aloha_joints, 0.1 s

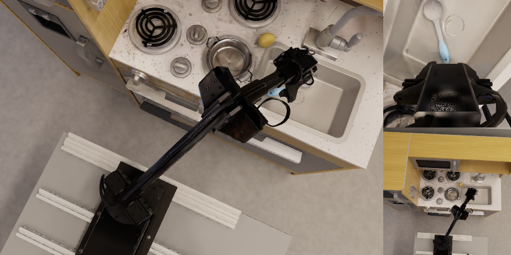R joints -28 53 -15 1 50 32, 375 -195 18, 1 -1 -100, -86 -51 0, 32. Camera 63 -93 832, 15 7 -99, 42 -91 0
[-0.481, 0.927, -0.254, 0.013, 0.864, 0.551, 0.58]

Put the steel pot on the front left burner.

[-0.438, 0.772, -0.128, 0.007, 0.881, 0.668, 0.59]
